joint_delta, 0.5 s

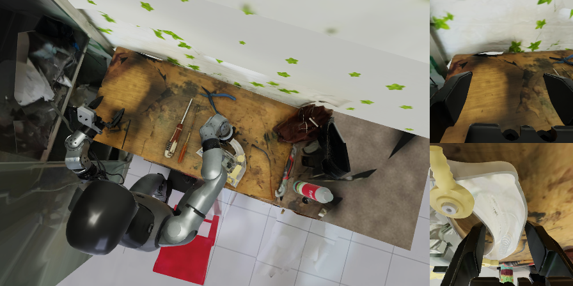R joints -91 -31 96 44 13 51 75, 320 -200 28, -13 -32 -94, 94 -33 -2, 43. L joints -16 23 41 -51 -18 76 -35, 292 229 166, 94 -20 -28, -20 -98 3, 82. Camera 229 -167 940, 7 2 -100, 32 -95 0

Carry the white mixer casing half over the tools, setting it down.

R500499500497500503500457
